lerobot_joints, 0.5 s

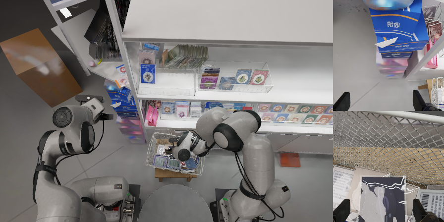R joints 22 40 20 -130 -119 158 147, 334 11 67, 37 12 -92, 10 -99 -9, 89. L joints 8 -63 4 -163 -2 128 11, 350 405 535, 48 1 -88, -1 -100 -1, 89. Camera -84 42 1379, 49 3 -87, 5 -100 -1
{"right_j1.pos": 22.1, "right_j2.pos": 40.1, "right_j3.pos": 20.2, "right_j4.pos": -130.2, "right_j5.pos": -119.3, "right_j6.pos": 158.0, "right_j7.pos": 147.1, "right_grip.pos": 100, "left_j1.pos": 8.1, "left_j2.pos": -63.4, "left_j3.pos": 3.6, "left_j4.pos": -163.4, "left_j5.pos": -1.7, "left_j6.pos": 128.3, "left_j7.pos": 11.5, "left_grip.pos": 100}

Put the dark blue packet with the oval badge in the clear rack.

{"right_j1.pos": 21.9, "right_j2.pos": 45.0, "right_j3.pos": 20.7, "right_j4.pos": -127.0, "right_j5.pos": -121.1, "right_j6.pos": 155.4, "right_j7.pos": 147.9, "right_grip.pos": 100, "left_j1.pos": 8.1, "left_j2.pos": -63.4, "left_j3.pos": 3.6, "left_j4.pos": -163.4, "left_j5.pos": -1.7, "left_j6.pos": 128.3, "left_j7.pos": 11.5, "left_grip.pos": 100}
